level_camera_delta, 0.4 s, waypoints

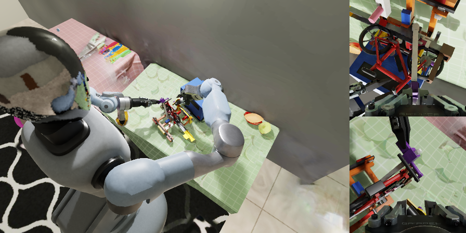R 16 961 742, -52 77 38, 6 -41 91, 28. L -92 957 727, 83 42 37, -55 45 70, 10. Camera 1122, 0 84 55, 100 0 0

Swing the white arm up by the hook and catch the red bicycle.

R500500500500500500501 L497517490498501503490
